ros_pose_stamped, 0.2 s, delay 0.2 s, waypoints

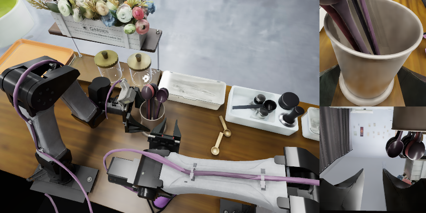R 172 -9 190, 87 -4 -48, 2 100 -4, 28. L 244 78 57, 4 -100 -9, -99 -5 10, 87. Camera -74 -32 694, 51 11 -85, 22 -98 0
right_pose: {position: {x: 0.1723, y: -0.0085, z: 0.1903}, orientation: {x: -0.001, y: 0.861, z: -0.023, w: 0.508}}
right_gripper: {position: 0.0285}
left_pose: {position: {x: 0.2445, y: 0.0783, z: 0.0572}, orientation: {x: 0.559, y: -0.482, z: 0.463, w: 0.491}}
left_gripper: {position: 0.0870}

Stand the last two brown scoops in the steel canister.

right_pose: {position: {x: 0.1726, y: -0.0143, z: 0.1998}, orientation: {x: 0.004, y: 0.862, z: -0.012, w: 0.508}}
right_gripper: {position: 0.0294}
left_pose: {position: {x: 0.2529, y: 0.1135, z: 0.0900}, orientation: {x: 0.578, y: -0.450, z: 0.528, w: 0.429}}
